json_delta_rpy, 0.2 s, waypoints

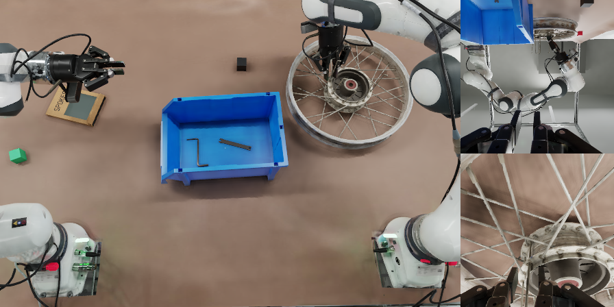R 533 -335 105, -50 -18 -84, 34 -94 0, 26. L 446 308 298, 1 -100 -1, 100 1 0, 16. Camera -81 4 1065, 33 1 -94, -1 -100 -1

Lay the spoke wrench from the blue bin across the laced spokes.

{"right": {"position": {"x": 23.2, "y": 8.8, "z": 44.2}, "rotation": {"roll": 0.4, "pitch": -0.1, "yaw": -0.1}}, "left": {"position": {"x": 0.0, "y": 0.0, "z": -0.2}, "rotation": {"roll": 0.0, "pitch": 0.0, "yaw": 0.1}, "grip": 0.18}}
